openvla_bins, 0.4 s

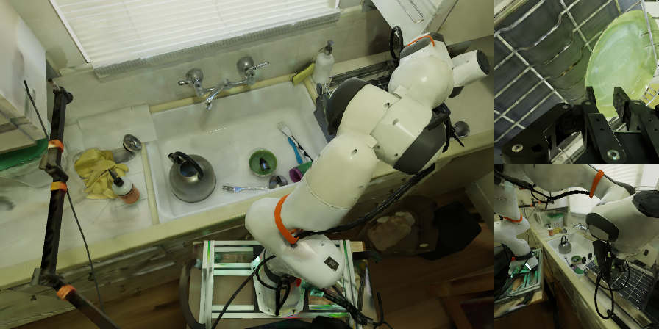R 485 -216 1132, -35 14 92, -87 -41 -27, 27. Camera 1075, 0 -45 -89

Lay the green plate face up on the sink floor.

127 128 128 128 128 128 78
